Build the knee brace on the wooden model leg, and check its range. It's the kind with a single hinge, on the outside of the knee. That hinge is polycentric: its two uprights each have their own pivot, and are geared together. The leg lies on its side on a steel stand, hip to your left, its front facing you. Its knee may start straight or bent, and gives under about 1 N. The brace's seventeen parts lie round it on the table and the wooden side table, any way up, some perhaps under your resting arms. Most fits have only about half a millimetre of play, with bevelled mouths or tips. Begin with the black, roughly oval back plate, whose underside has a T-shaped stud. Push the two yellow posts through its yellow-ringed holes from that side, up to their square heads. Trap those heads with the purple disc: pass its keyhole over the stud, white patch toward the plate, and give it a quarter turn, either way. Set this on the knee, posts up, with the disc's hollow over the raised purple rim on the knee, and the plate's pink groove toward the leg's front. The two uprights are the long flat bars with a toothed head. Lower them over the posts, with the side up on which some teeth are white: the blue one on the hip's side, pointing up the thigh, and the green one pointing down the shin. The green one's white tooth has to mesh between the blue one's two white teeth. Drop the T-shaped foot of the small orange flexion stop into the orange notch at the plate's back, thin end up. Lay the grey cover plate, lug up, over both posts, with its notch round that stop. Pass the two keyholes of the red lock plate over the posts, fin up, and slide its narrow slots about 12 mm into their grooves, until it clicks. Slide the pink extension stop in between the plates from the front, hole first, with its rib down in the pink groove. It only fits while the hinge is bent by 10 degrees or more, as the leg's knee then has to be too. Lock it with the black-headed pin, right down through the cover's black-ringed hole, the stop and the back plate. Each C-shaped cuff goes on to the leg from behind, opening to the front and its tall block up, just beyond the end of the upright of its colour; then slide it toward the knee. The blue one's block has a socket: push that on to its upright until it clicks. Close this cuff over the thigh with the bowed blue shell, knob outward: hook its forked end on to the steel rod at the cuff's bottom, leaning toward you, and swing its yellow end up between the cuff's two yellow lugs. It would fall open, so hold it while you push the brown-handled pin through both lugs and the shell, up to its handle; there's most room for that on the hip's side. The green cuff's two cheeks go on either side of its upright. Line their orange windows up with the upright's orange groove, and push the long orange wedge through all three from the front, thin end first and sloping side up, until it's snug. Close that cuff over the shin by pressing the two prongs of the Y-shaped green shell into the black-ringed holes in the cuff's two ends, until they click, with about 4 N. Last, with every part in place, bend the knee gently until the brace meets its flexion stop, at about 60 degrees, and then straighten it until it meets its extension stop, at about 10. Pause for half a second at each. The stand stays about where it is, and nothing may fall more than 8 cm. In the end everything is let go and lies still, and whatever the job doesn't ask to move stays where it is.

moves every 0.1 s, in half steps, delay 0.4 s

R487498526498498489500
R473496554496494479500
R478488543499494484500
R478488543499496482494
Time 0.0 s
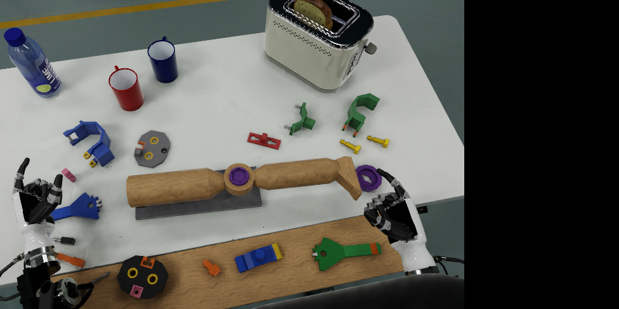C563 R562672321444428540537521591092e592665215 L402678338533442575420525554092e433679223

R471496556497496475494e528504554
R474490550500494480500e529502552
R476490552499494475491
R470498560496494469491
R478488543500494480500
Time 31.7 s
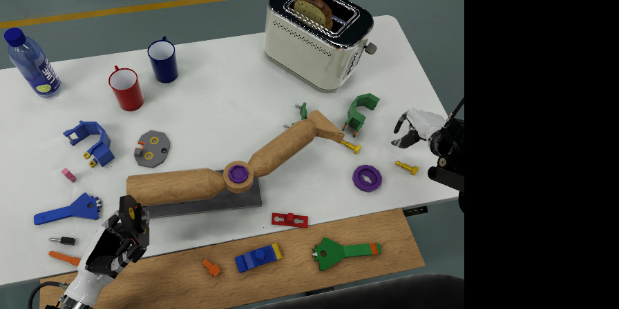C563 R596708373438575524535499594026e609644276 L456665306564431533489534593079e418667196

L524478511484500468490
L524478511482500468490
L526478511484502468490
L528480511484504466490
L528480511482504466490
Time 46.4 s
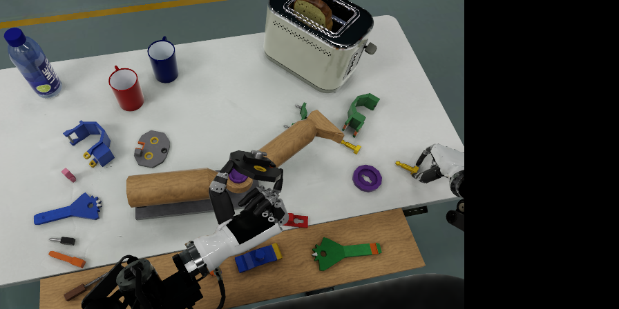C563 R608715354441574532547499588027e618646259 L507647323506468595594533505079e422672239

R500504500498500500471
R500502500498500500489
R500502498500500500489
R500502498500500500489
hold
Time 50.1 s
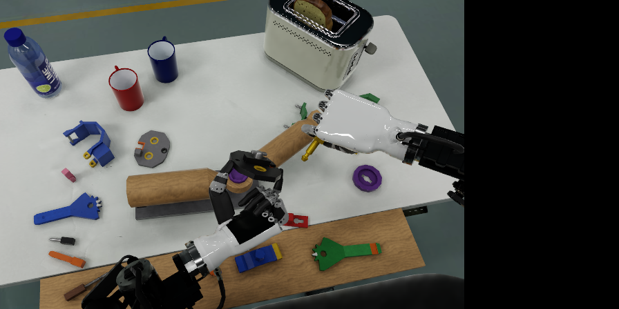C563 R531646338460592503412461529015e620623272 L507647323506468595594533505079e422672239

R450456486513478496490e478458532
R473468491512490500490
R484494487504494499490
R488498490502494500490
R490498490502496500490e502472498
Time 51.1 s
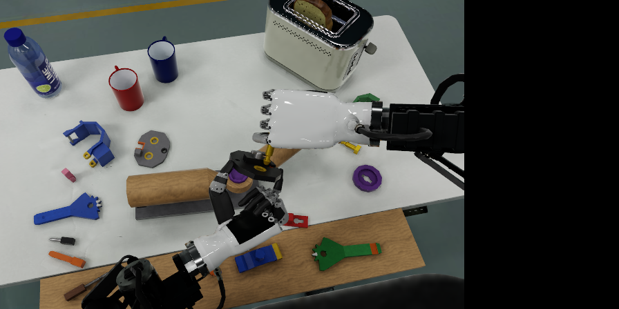C563 R513636332468595503405468495015e612615285 L507647323506468595594533505079e422672239

R498496498e503484496
R500486502
R498492500
R498496500
hold
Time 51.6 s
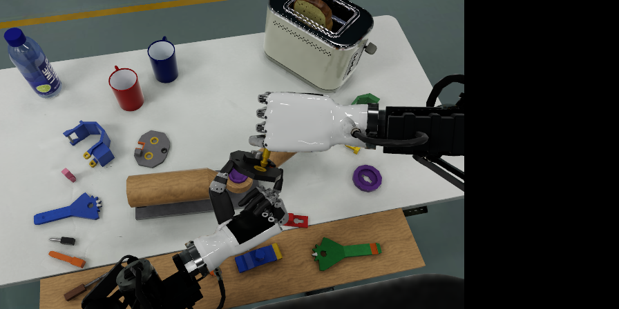C563 R512635331469595504405469493015e612612285 L507647323506468595594533505079e422672239

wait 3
R498504498500502502490
R498508498499504506490
R499512496497504506490
R499512494
R500510492
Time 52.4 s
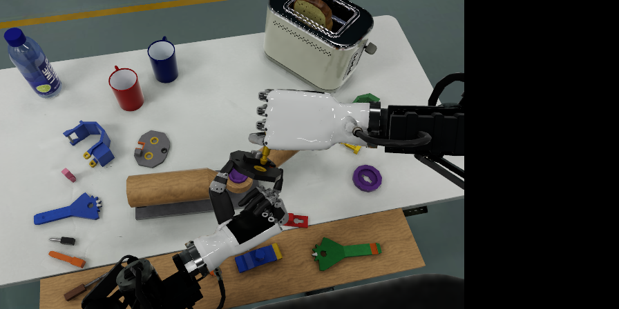C563 R512634331468594506406468493015e612612285 L507647323506468595594533505079e422672239

R499510494e503488496
R499512494e502486498
R497502493
R498506491
R498510491
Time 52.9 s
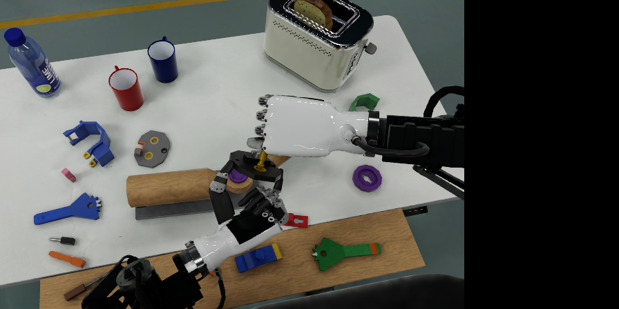C563 R511637329465594504406465495015e613612284 L507648323506468595594533505079e422672239

R497508493
R499508496
R497510493
R498510491
R499508494
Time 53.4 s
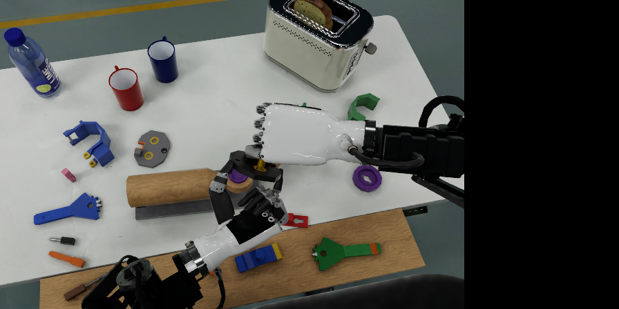C563 R510638328465594505406465495015e613611283 L507647323506468595594533505079e422672239

R497508493
R497510493
R498510491
R497508495
R497508495e500490500
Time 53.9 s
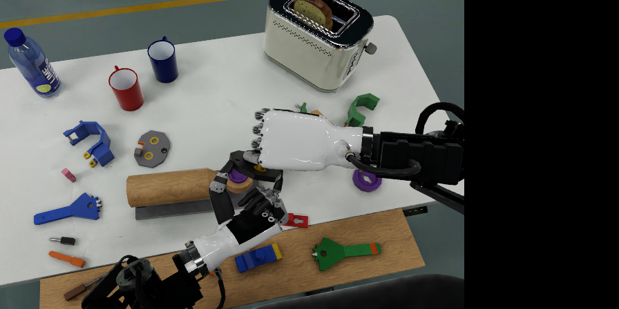C563 R510640326465594505406465495015e614612283 L507647323506468595594533505079e422672239

R497510493e500490500
R500500500
R500500500
hold
hold
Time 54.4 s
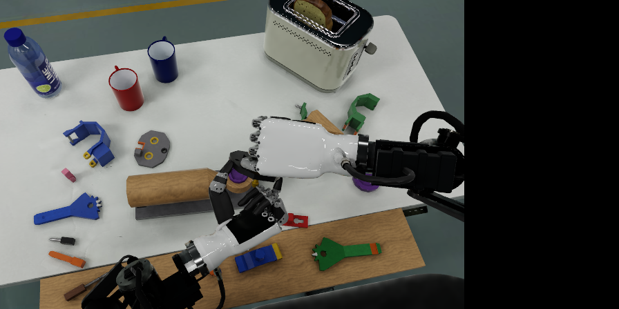C563 R509642324465594504406465495015e614611283 L507648323506468595594534505079e422672239

R500500500500500500520
R500500500500500500520
R500500500500500500512
hold
hold
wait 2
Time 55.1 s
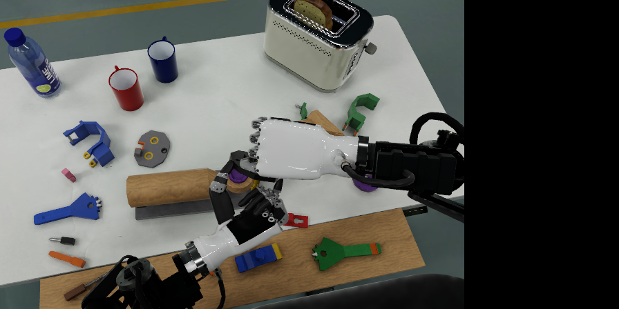C563 R509642324465594505406465495026e614610282 L507647323506468594594533505079e422672239

R502500500
R502502500
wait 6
R518476503498504502500
R532454504495508505500
R541484518492520511500 L500500500511500498490
R546526527485530513500 L500500498521502496490
R548548527481532513500 L500508498525504497490
R546548527481532513500 L496510499529504495490
R546548527481532515500 L496512499529504495490
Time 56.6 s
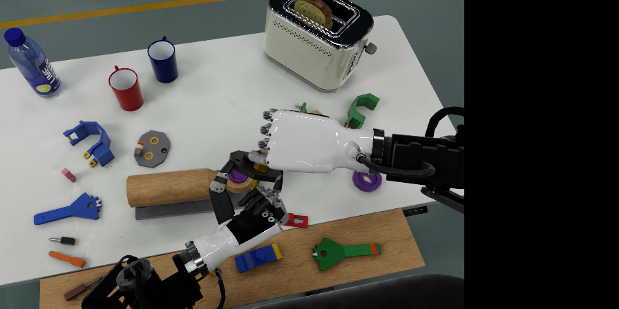C563 R514637326461592504408461503026e617609279 L507646323506464593594532506079e422672239

R546548527483530515500 L498512498529502495490
R546550525481530515500 L500506498525502497490
R548550527481532515500 L500506498523504498490
R548548527483532515500 L500502500513502498490
R546548527483532515500
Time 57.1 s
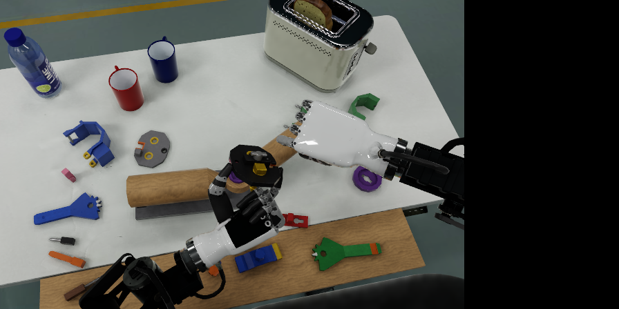C563 R525649333449586503420451535026e622612272 L507647323507439579596525511079e423672239

R546550527481532513500 Le490490512
R544548527481530515500 Le487488514
R542546526483530515500e501530492
R542548526483532515500e501532494
R543558520479532514500
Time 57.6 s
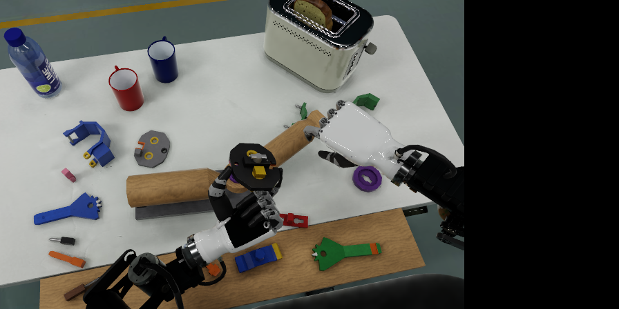C563 R538660341439579506441450563026e623615269 L507648323506432573597522512079e424672241

R542550524483530515500
R541546528483530515500 Le490488512
R541548528483530515500 Le489488514
R541544528485530515500
R542546526483532517500
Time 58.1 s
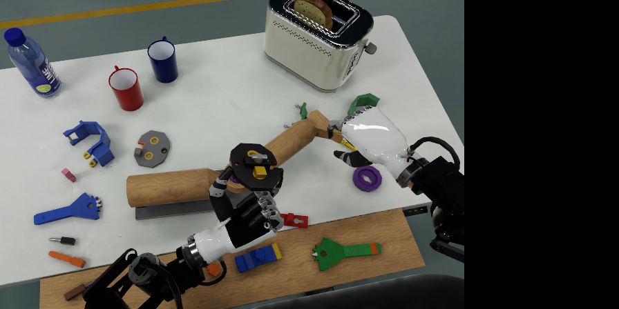C563 R549672348431571514469454583026e623621268 L507648322507432573597523512079e423671242

R542544526483532517500
R540546526483530515500
R540546528485530515500
R540544528485530515500
R540546528483530515500 Le492490511
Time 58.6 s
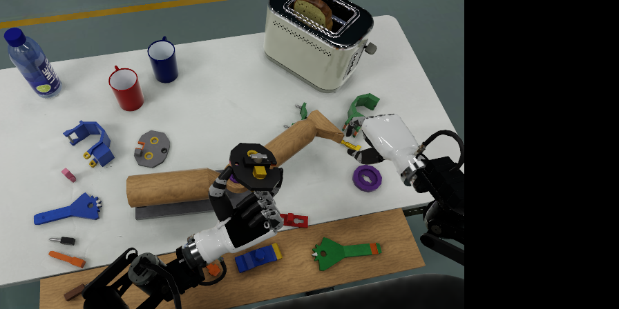C563 R561684355427564524501466594026e622627269 L507648323507432573597523512079e422670243

R540546528483530515500e483536505 Le492490511
R536542525485528515500e482536507
R528546515485524513500
R522532514488520510500
R508526512493512507500
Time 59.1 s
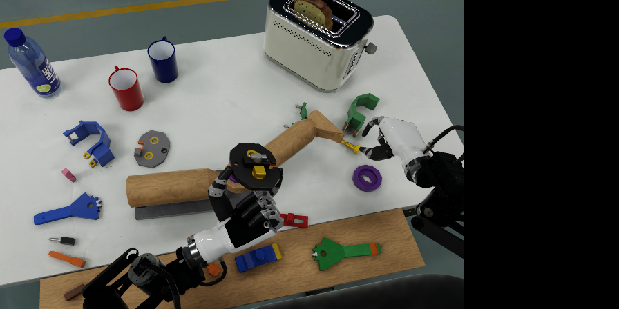C563 R572694363427557536532482593026e618634270 L507648323507432573597523512079e421669244

R500524510497506504500
R497522507497504504500
R495518505497504504500
R495514505
R497512504497502504500
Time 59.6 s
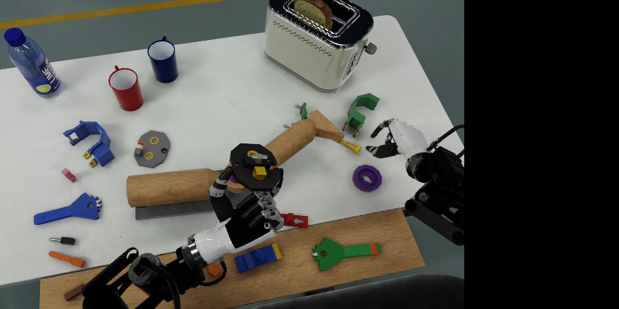C563 R578703366428556542547493588026e615640272 L507648322507432573597523512079e421669244

R497510504 Le494492509
R497510506498504502500 Le494492509
R497510506
R495508503
R496504501
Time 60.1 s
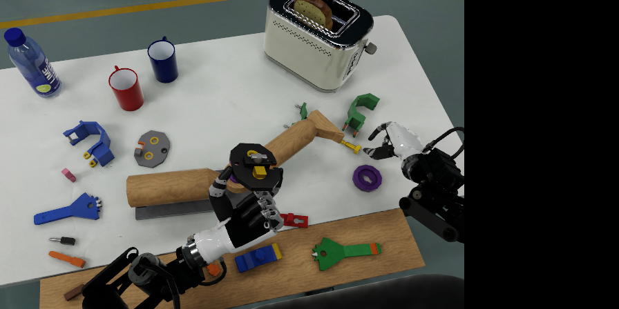C563 R578707367429555543549496587026e613642273 L507648323506432573597523512079e420668245

hold
hold
hold
hold
hold
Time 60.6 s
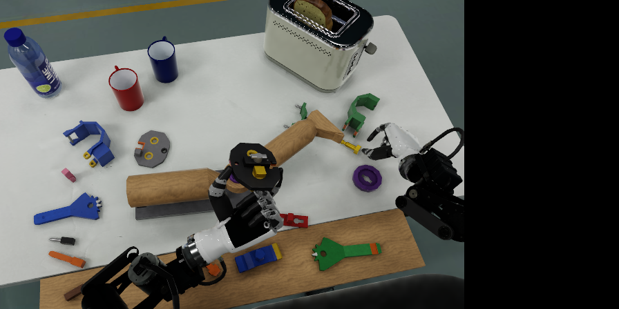C563 R578709368429555544551497586026e611643274 L507648322507432573597523512079e420667245

hold
R498504502
R498508502
R496510501
R495512503
R493512503
R493512503500502502500
R496510501
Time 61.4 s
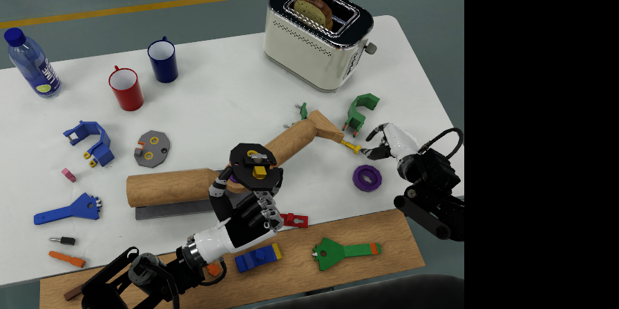C563 R577710368429555544551497586026e611644274 L507648323507432573597523512079e420667246

R496510501
R496510501
R494510501
R493510503
R493512503
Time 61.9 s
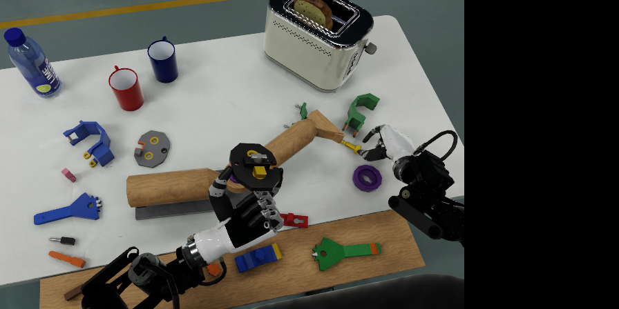C563 R576712369429554544551497586026e609646275 L507648323507432573597523512079e420667246

R496510501
R498508502
R500506500
R498506500
R500506500
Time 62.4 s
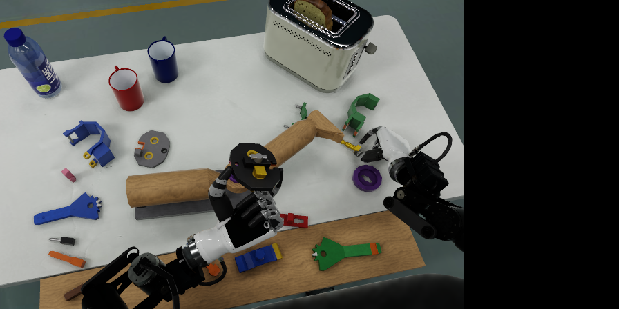C563 R575715369429554544551497586026e607647276 L507648323507432573597523512079e420667246

R500504500500500500471
R500502498500500500471
R500502498500500500489
R500502498500500500489
R500502498500500500489
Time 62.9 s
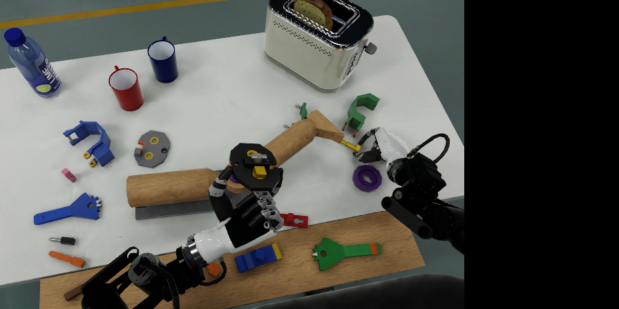C563 R575716369429554545552497586015e607647275 L507648323507432573597523512079e420667246

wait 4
R509464494503496496490
R519428487505492493490
R526414493513482486490
R522420494516474483490
R512426490518472481490
R508428489518472481490
R503432486517472483490
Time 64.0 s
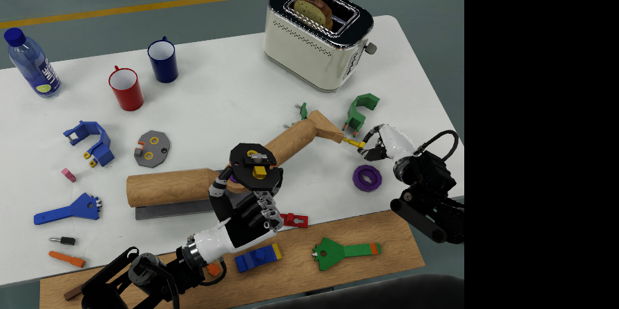C563 R576706367428556541544491589015e612642273 L507648323507432573597523512079e420667246

R498434487518472481490
R494436487516472481490
R490434488518470481490
R486434487518470481490
R484438487517472483490
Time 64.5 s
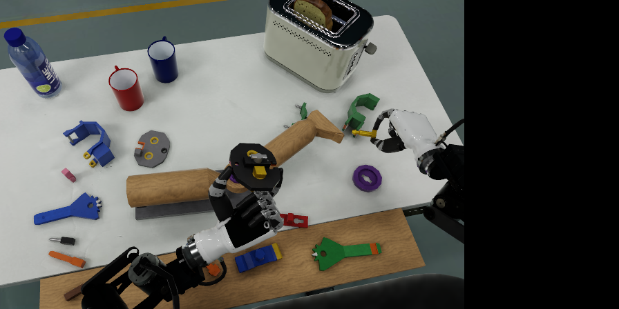C563 R576688364428562531516472595015e621630268 L507648323507432573597523512079e420667246

R480438486517472483490
R478440486518472481490
R474442485518470481490
R470442486517470483490
R466442485519470483490
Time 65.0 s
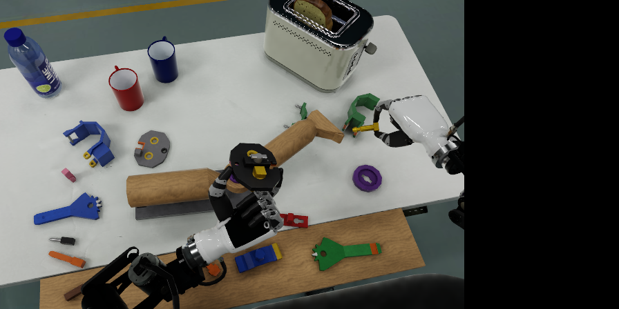C563 R571673360431570521484458589015e624620265 L507648323507432573597523512079e420667246

R462444485519470483490
R460446484517472483490
R456446484517472483490
R452448483519470483490
R450450482519470483490
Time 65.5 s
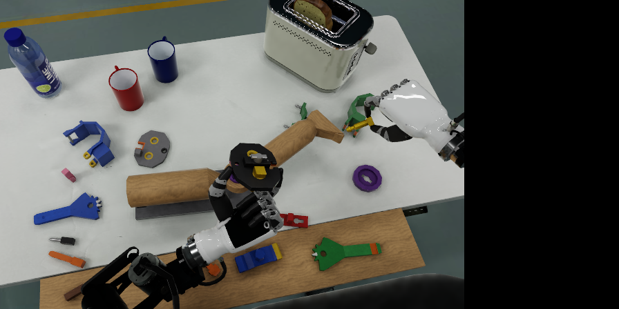C563 R562660355439578514453450573015e626614264 L507648323507432573597523512079e420667246

R445452481517470483490
R441452481517470483490e493508517
R437454480519470485490e490512522
R437466476515470485490
R458472486510482492490
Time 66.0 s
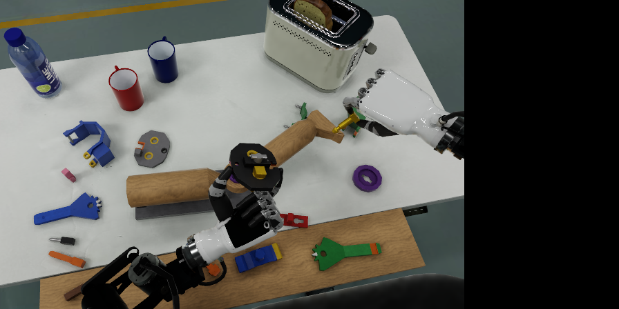C563 R550649350449586511428451549015e625611265 L507648323507432573597523512079e420667246

R455468489512482492490
R446470484515476487490
R454470487512480492490
R452472487512482492490
R442472483515478487490
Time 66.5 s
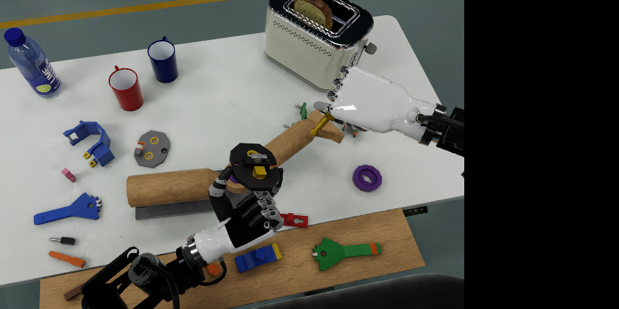C563 R537641345459590511413457526015e622613271 L507648323507432573597523512079e420667246

R448474484512480492490
R450476486510480492490
R450480486510482490490
R448476484512482492490
R462484487509486494490e480470521
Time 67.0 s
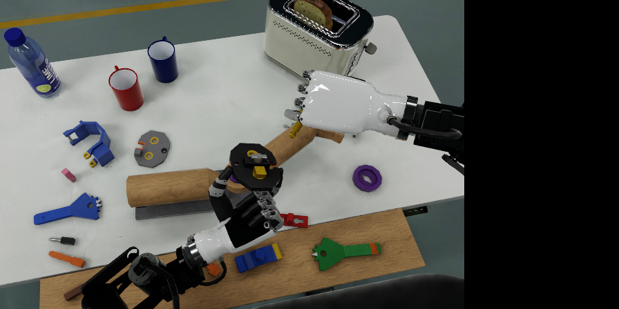C563 R524635341465593514407464505015e617613279 L507648323507432573597523512079e420667246

R471494490505492497490e488468512
R478486496508496500490
R483500493506496499490
R485506491502496498490
R487504493502496498490e495482503
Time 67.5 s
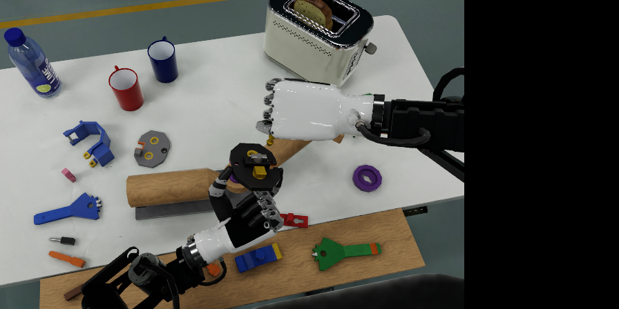C563 R514634338471594515404472491015e612610285 L507648323507432573597523512079e420667246

R489502494e496478501
R488488498
R491498496502496500490
R491502496
R496500499
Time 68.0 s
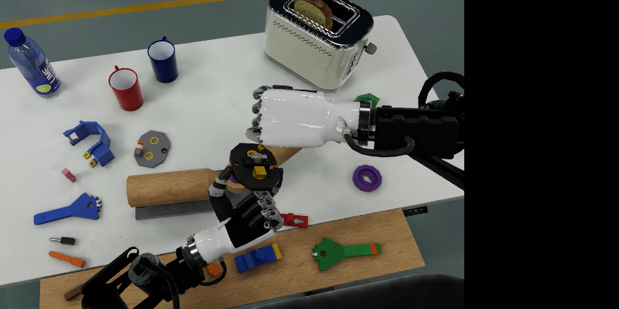C563 R511636336472595517404474487015e610608286 L507648323507432573597523512079e420667246

Re498486498
Re500486498
R499486504
R500492502
hold
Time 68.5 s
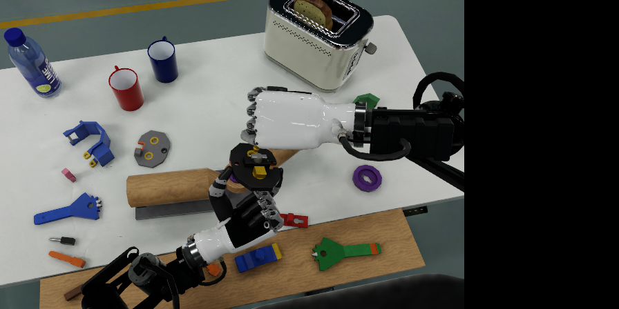C563 R509637335472595516404474486015e610607287 L507648323507432573597523512079e420667246

hold
hold
hold
hold
hold
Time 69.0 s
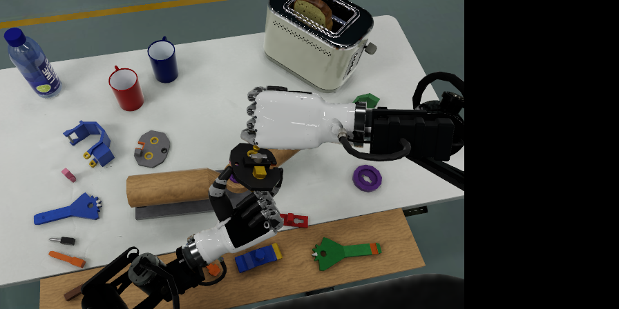C563 R509636335472594517405474486015e610606286 L507648323507432573597523512079e420667246

hold
R496504497500502502490
R495508495499504504490
R497512493
R499512496
R499512496
R497514495e498490500
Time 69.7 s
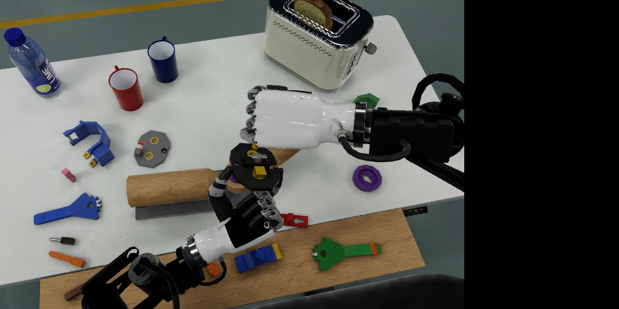C563 R508636335470594517405472487015e610605286 L507648323507432573597523512079e420667246

R497514493e498488500
R495502495
R497508495
R497512495
R495514493
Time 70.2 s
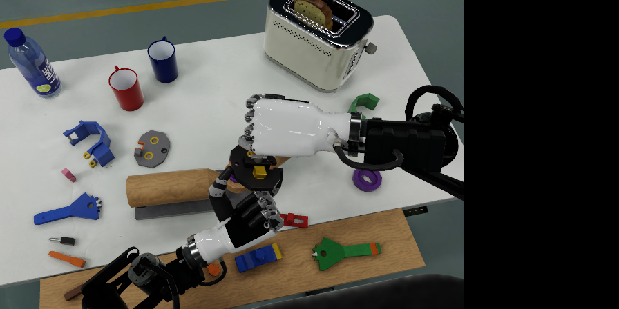C563 R508639334470594517405472488015e610606286 L507648323507432573596523512079e420667246

R495516493
R495514493
R495514493e496490501
R497514493e496486501
R500500500500500500490 L502496498
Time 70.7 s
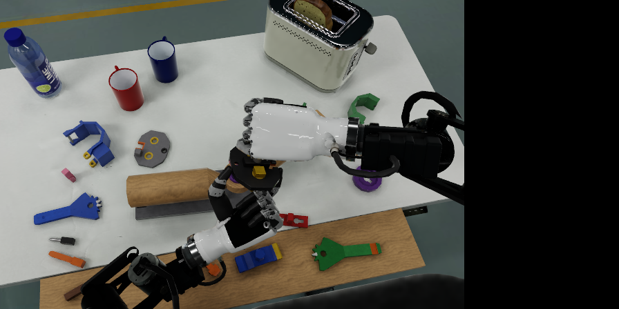C563 R508641333470594518405472488015e610605286 L506648323507432573596523512079e420667246

R500500500500500500490
hold
hold
hold
R500502498500500500520
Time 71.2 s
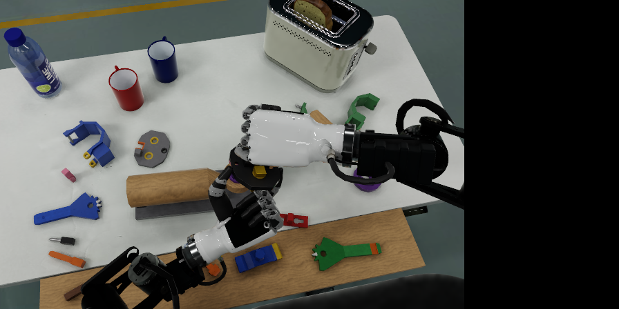C563 R507644332470594517405472488015e609604287 L507648323507432573597523512079e420667246

R500502500500500500520
R500502500500500500512
hold
hold
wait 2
R500500500
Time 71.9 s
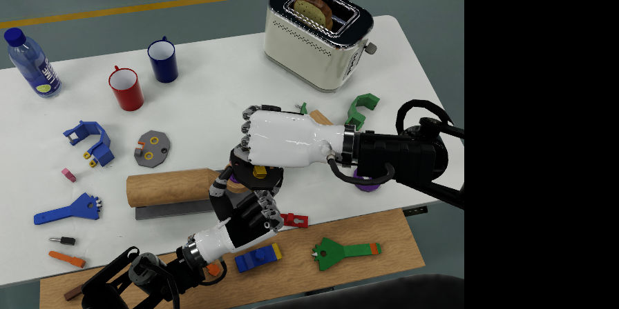C563 R507644332470594517405472488026e609604287 L507648323507432573597523512079e420667246

R502500500
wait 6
R515478495498504500500 L491504496509494508490
R530456491498508500500 L481506492515486517490
R542484502498518498505 L477506492517482519490
R551526512494528497505 L479504492517484519490
R539534509492522499500 L487504493512488514490
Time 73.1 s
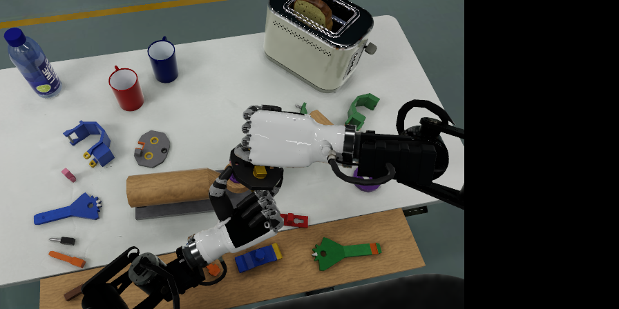C563 R508643332471594516405472489026e610604285 L506648322507430571596525515079e419667245

R539536509492522499511 L489502496512488512490
R547544511493526497511 L488502498515486517490
R539536507494522497506 L490502500512488514490
R539536509494522499512 L492502499512488514490
R547544511492526499512 L494504499515484517490
